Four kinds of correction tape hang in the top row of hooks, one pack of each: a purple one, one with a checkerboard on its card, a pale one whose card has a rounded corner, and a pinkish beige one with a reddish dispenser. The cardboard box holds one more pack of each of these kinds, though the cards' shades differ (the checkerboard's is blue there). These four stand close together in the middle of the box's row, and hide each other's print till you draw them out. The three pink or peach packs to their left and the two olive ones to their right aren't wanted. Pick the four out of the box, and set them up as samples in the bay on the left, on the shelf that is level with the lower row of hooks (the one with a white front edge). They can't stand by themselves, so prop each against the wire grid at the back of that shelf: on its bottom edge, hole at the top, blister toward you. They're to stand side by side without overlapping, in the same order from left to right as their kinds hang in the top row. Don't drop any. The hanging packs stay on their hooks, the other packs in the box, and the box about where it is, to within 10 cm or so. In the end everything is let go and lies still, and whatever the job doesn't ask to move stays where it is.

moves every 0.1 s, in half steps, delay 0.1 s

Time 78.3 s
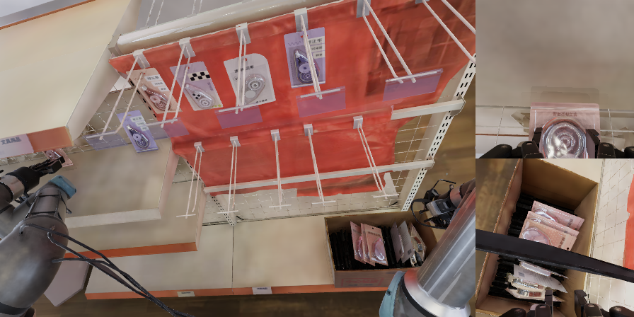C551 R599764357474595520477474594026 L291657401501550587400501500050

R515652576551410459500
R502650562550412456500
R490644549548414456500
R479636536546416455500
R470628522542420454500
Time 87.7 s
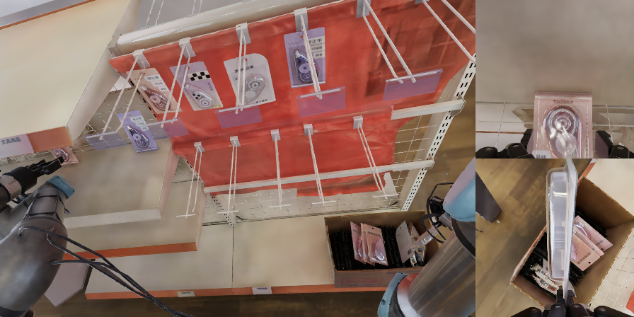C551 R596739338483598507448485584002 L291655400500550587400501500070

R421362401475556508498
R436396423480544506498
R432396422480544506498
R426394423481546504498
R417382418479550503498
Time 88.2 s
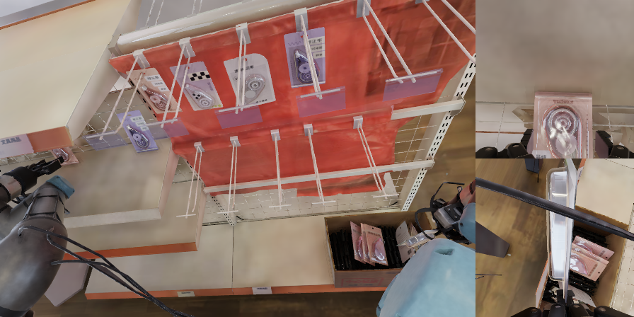C551 R585719324479598500473494596002 L291655400500550587400501500070

R409374416477556503498
R402370413477558503498
R422400432481546502498
R419400433481546502498
R416400437479548501498
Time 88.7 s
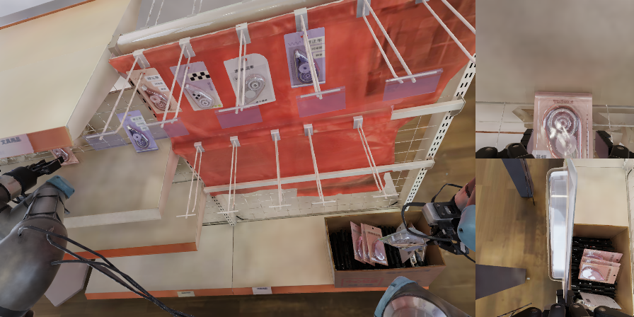C551 R573703314477597496498504600002 L291655400500550587400501500070

R409394435477552501498
R402388435475558502498
R399388439475560502498
R399390441475562502498
R402394448475562502498
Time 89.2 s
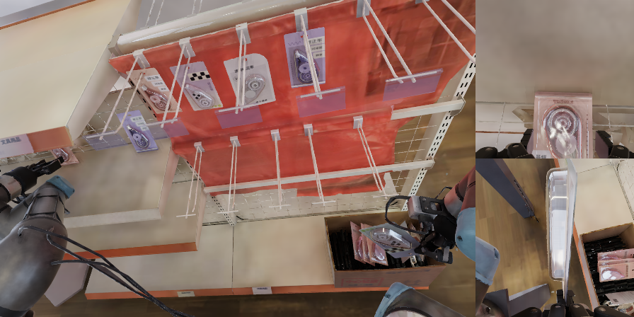C551 R560687305475596491525516596002 L291655400500550587400501500070

R404398452475562502498
R409404460474562504498
R411410466474562504498
R418416474474562504498
R420420481474562506498
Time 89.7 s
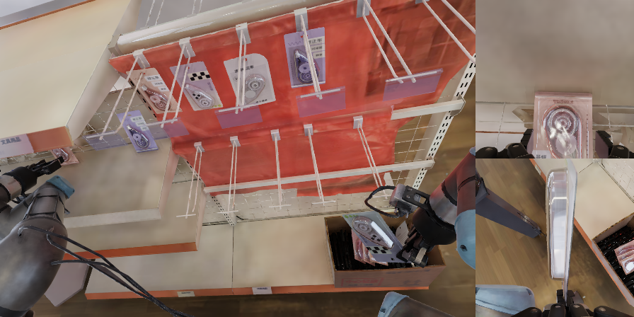C551 R546672298470594487553528580002 L291655400500550587400501500070

R427424489474562506498
R432428494473562508498
R436434501473562508498
R441438506473562510498
R446442512473564510498
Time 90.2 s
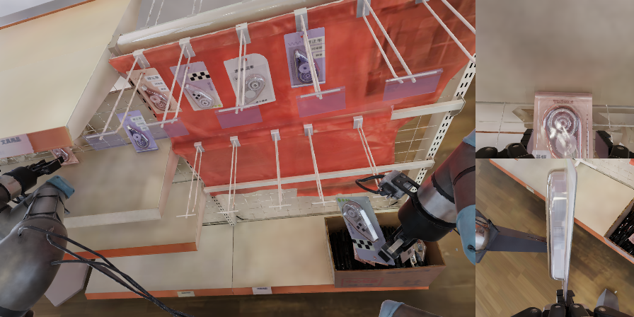C551 R535661296462591486574539554002 L291655400500550587400501500070

R449446517475564510498
R452448519475564510498
R454450522475562510498
R465462518481546510498
R476474513486532507498
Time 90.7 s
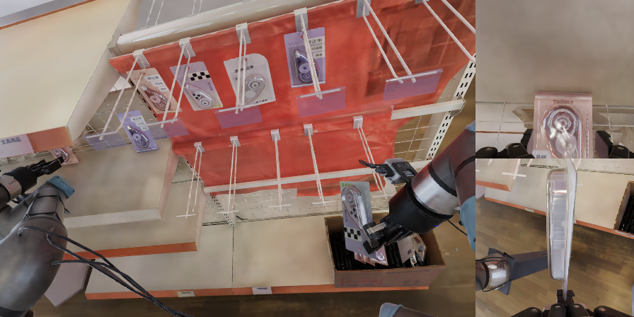C551 R527653299453588489585548522002 L291655400500550587400501500070

R486484507493518504498
R493492504495510503498
R498496501
hold
hold
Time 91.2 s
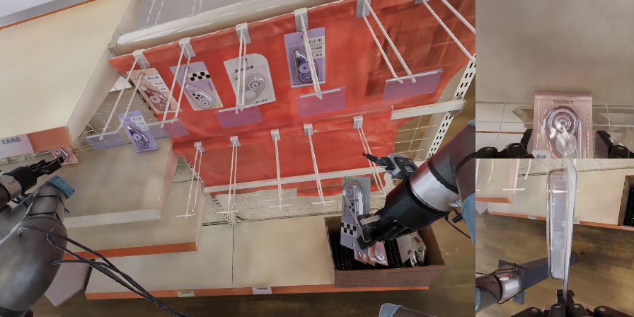C551 R525651300450586490585551511002 L291655400500550587400501500070

hold
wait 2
L515496506500502502500
L562488517498510508500
L632476532498522518500
L717460540497536528500
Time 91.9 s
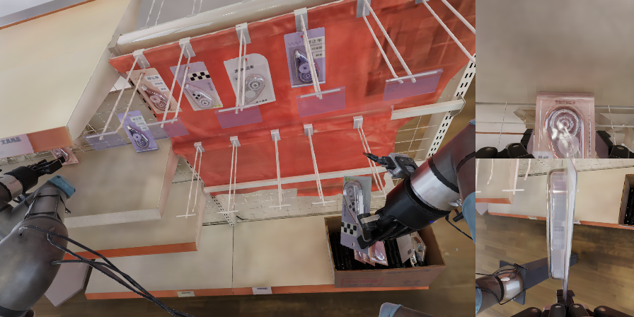C551 R525651300449586490585552510002 L293655401501550587400500501070

L799452539498550541500
L754460528498542534500
L802462509500552541500
L725474498501538531500
L776478474503550538500
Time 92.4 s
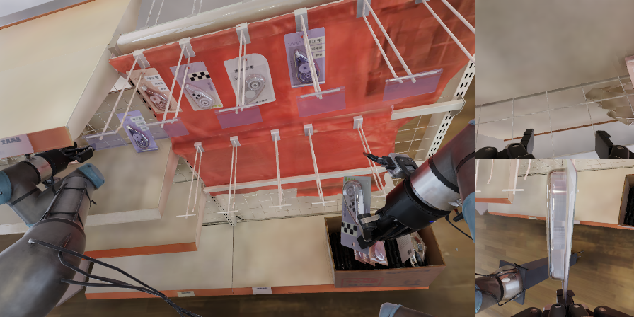C551 R525651300450586490585551510002 L334649406512552584405481525070

L710484472503538530500
L764490446505550538500
L701494451505538530500
L748504420507550539500
L772516388510558546500
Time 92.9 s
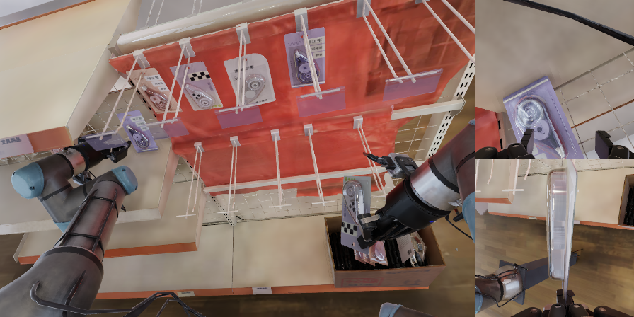C551 R525651300450586490585551510002 L366647401520554582416466543070

L723516401508548537500
L729528378511554542500
L714540364513554540500
L699548354515556541500
L671550362514550536500
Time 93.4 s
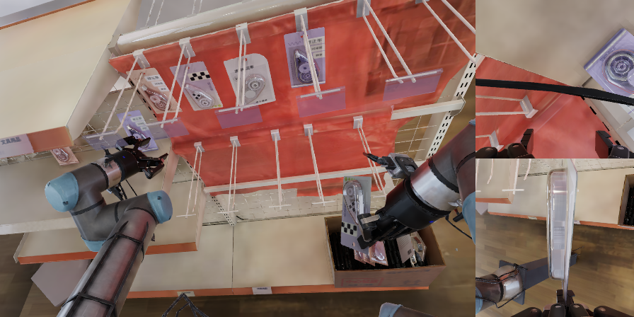C551 R525651300450586490585551510002 L401650386531555577440449561070

L626544388512540528500
L580532425508526518500
L546520455505516512500
L524510477502508507500
L511504488
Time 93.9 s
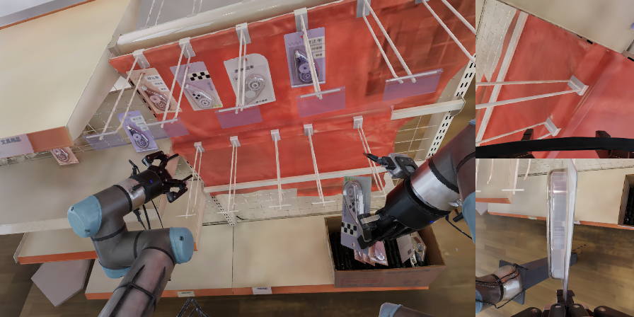C551 R525651300450586490585551510002 L419656371538556574460438567070

L506500493
L503500495
hold
hold
hold
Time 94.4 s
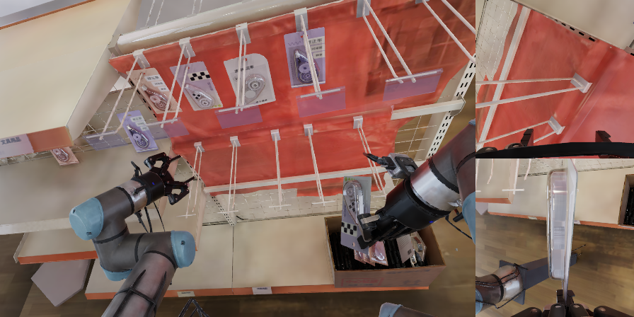C551 R525651300449586490585551510002 L420656369538556574461437568070

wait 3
L506498501502504500500
L530496503505512505500
L566490501511526515500
L610484497519542525500
L654476492528558536500
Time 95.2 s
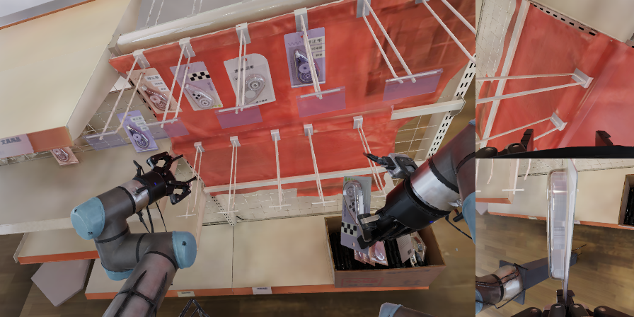C551 R525651300449586490585551510002 L425656369541556572468435569070

L692466478537572542500
L726460460546584548500
L749456438553594552500
L696464444544574539500
L705462426550580541500
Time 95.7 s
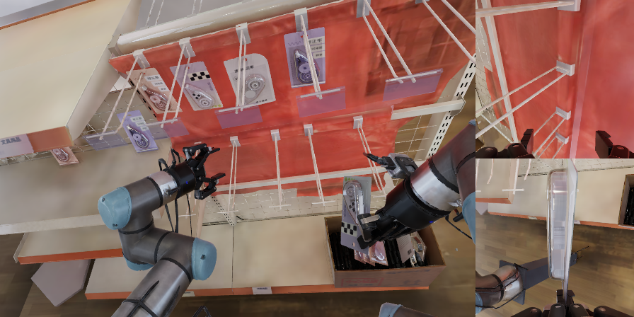C551 R525651300449586490585551510002 L453651366554553565507420559070

L710460406555584538500
L726456381564592540500
L678464401552574531500
L676462384557576528500
L669462372558576524500
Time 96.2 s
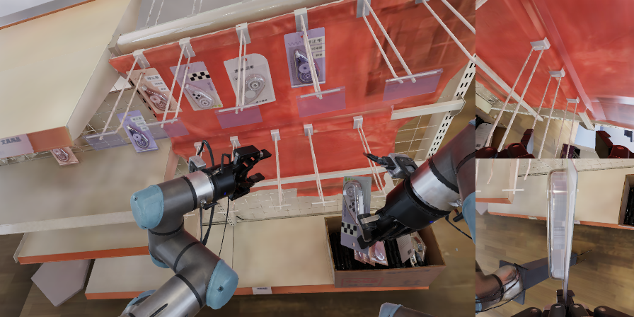C551 R525651300449586490585551510002 L484645352570549553543413524070

L666460357560578523500
L657460351561576521500
L637462356556570515500
L610468374549558512500
L578476406535544508500
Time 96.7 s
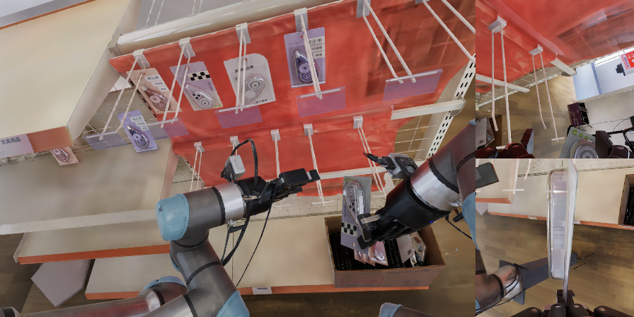C551 R525651300449586490585551510002 L508640332582544537554418479070

L548484437524528504500
L527490463514516501500
L513494480508508502500
L506498491
L503498497
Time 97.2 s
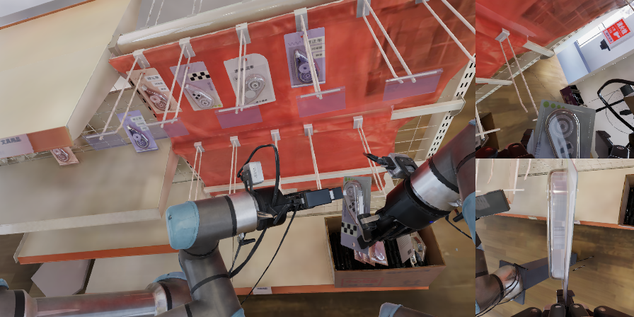C551 R525651300449586490585551510002 L515637323586542530551423461070

hold
hold
hold
hold
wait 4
L507506504
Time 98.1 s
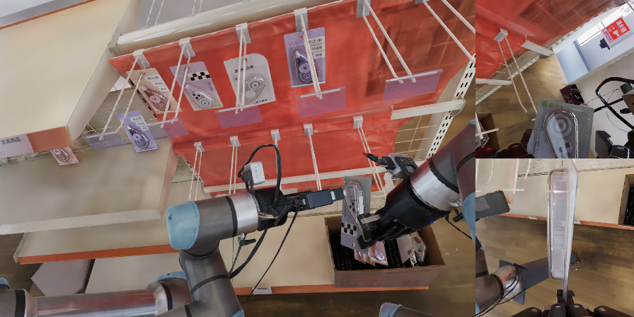C551 R525651300449586490585551510002 L516637322586542529551424460070

L517508508
L522512511
L521514513
L523514514
L524514512
L522514511
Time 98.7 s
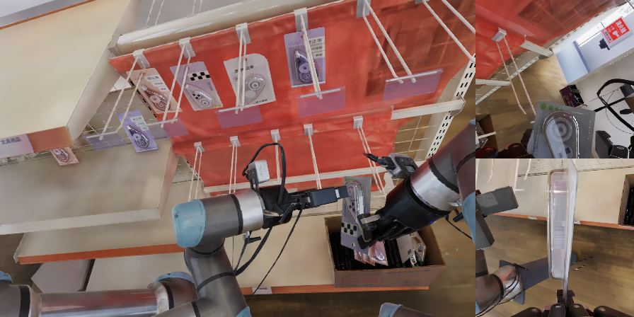C551 R525651300449586490585551510002 L518638324586542529551424461070

L522514511
L520512511
L519512509
L517512506
L516512504
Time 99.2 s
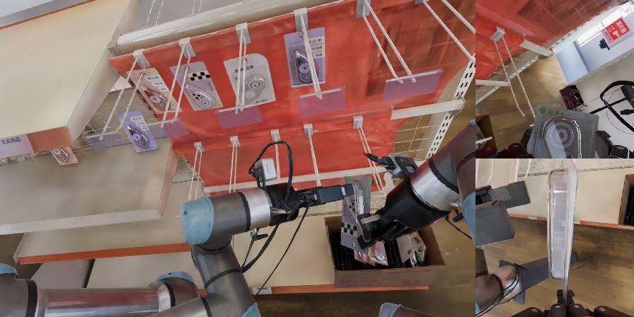C551 R525651300449586490585551510002 L521639325586542529551424461070

L516512504
L514512503
L514510503
L512510503
L510508500
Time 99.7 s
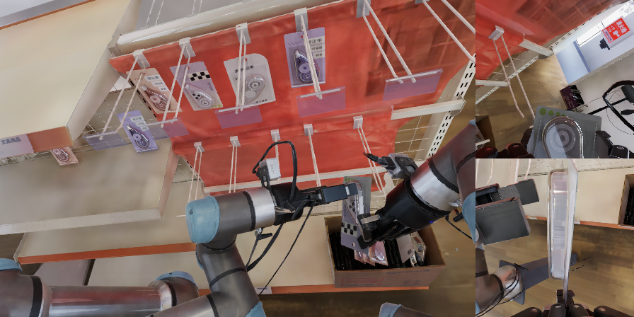C551 R525651300449586490585551510002 L523641326586542530551424461070

L510508500
L508508500
L510508500
L508508500
L510508500
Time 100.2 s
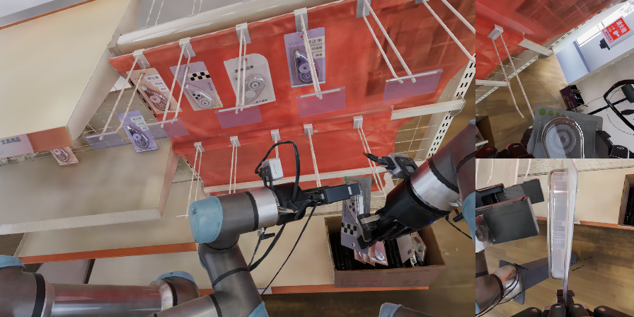C551 R525651300450586490585551510002 L524641326586542530551424461070

L510508500
L510508500
L510508500
L508508502
L508508502
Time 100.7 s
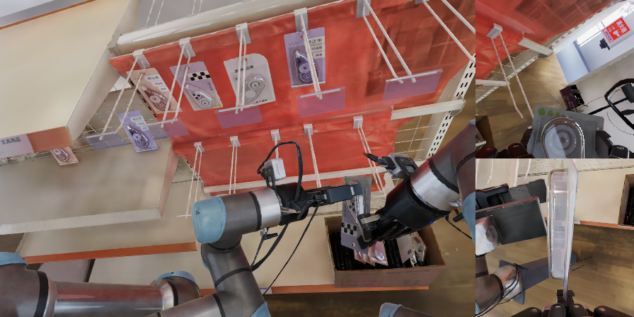C551 R525651300450586490585551510002 L525642326586542530551424461070

L506506501498500500460
L504506501498500500460
L504504501498500500460
L502504500
L502504500500500500470
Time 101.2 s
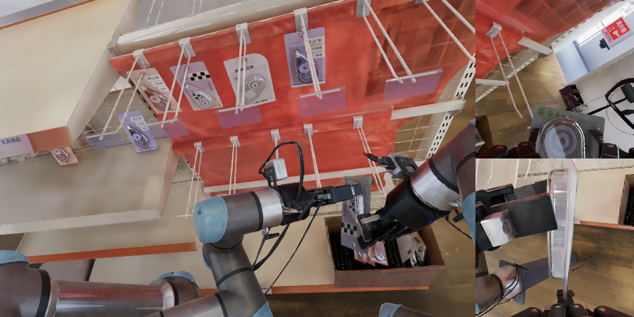C551 R525651300450586490585551510002 L526642326586542529551423461051

L502502500500500500481
L500502500500500500481
L500502500500500500481
hold
R500498500500500500524
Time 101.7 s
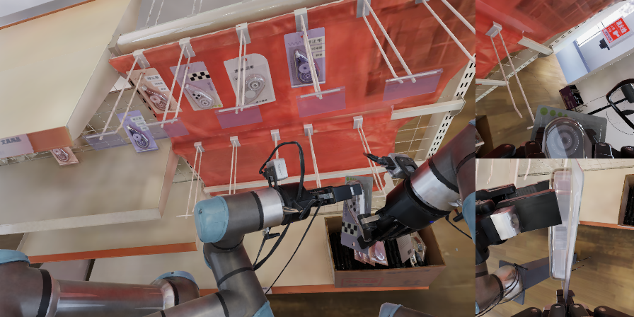C551 R525651300450586490585551510002 L526642326586542529551423461045

R500498500500500500524
R500496498500500500524
R503494497500500500524
R519472474500500500519
R536450451
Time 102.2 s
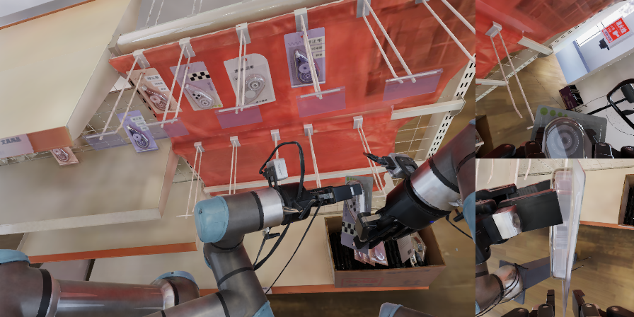C551 R525650300449586490585551510026 L526643326586542529551423461045

R534452455
R525462463
R514476477
R507488487
R504494493
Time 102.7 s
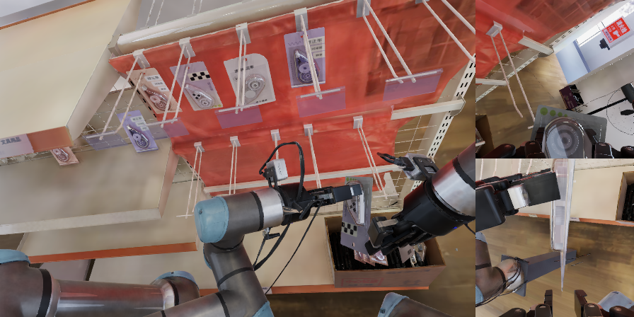C551 R529645294450586490585551510026 L526643326586542529551423461045

hold
hold
hold
hold
R499502504
